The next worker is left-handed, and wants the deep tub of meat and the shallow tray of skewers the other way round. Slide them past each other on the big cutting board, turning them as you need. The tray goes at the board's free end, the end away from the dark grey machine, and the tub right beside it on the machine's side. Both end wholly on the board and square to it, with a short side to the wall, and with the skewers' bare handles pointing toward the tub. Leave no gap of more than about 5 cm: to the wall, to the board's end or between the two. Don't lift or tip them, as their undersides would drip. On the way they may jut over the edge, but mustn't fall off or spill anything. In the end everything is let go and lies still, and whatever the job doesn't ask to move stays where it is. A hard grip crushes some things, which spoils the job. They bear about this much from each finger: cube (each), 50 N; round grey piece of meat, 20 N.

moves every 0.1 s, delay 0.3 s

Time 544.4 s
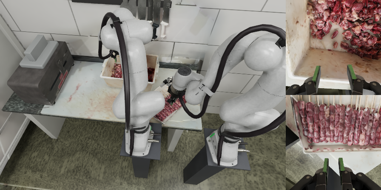C554 R545750419495600507570498572024e608595380 L446734508498600492600502500057e477608415

R459518490500498500500 L455507523498508498500
R466516491 L462507520498507498500
R467516491500499500500 L464507520498505498500
R470516492 L468507519498503498500
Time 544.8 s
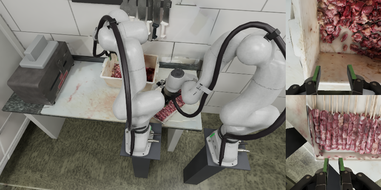C554 R534753417493600506568500573024e605600389 L435735513498600492600501493057e473612419

R473515493500499500500 L471507519498502498500
R476514493 L474507517
R479512493 L478507515
R483511494 L482506513
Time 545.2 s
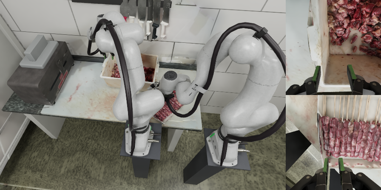C554 R525756415492600506567501575024e600604394 L425735517498600492599501489057e468617423

R486510494 L485506511
R488509494 L487505510
R489509494 L488505509
R490508493 L489505508
